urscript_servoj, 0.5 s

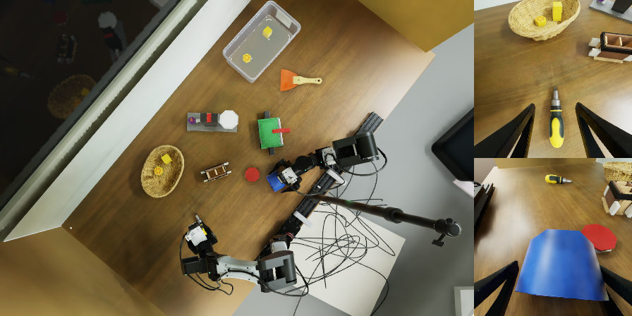R joints 52 106 14 61 -18 -10, 167 63 35, 24 84 -48, 96 -28 -1, 92. L joints 46 93 52 -28 39 59, 305 415 104, 65 -24 -72, -35 -94 0, 54. Camera 314 157 1424, 4 -5 -100, -77 -64 0
servoj([0.9082, 1.8468, 0.2522, 1.0698, -0.3205, -0.1812]) # right
rq_move(3) # right
servoj([0.7998, 1.6227, 0.8993, -0.4904, 0.6783, 1.0348]) # left
rq_move(107) # left

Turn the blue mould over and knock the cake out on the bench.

servoj([0.9082, 1.8396, 0.2512, 1.0716, -0.3207, -0.1804]) # right
rq_move(12) # right
rq_move(105) # left
